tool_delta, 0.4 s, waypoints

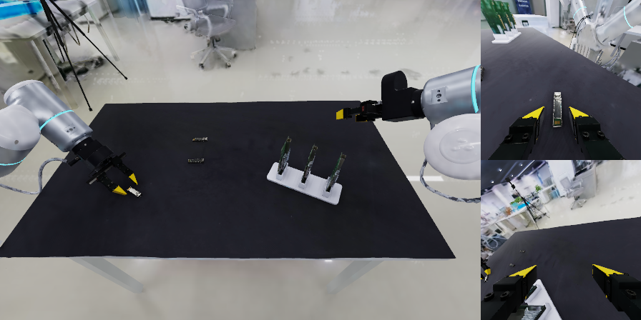R 308 404 515, -51 64 58, 86 38 33, 85. L -374 572 401, 61 71 -36, -51 0 -86, 38. Camera 590, -2 75 66, 100 3 0

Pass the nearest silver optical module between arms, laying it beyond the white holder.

L498501501500500499462
